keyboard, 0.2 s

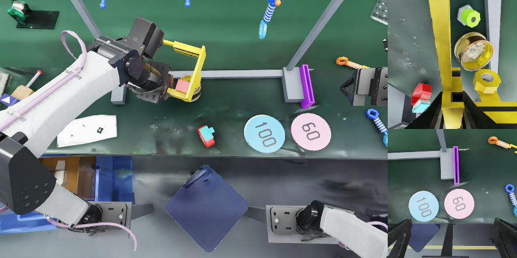R 358 420 219, -2 89 45, 100 3 -2, 90. L -83 573 296, 33 93 17, 32 -28 91, 16. Camera 715, -1 95 30, 100 2 0

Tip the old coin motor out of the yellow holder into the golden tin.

L> k1 q1 j1 x16
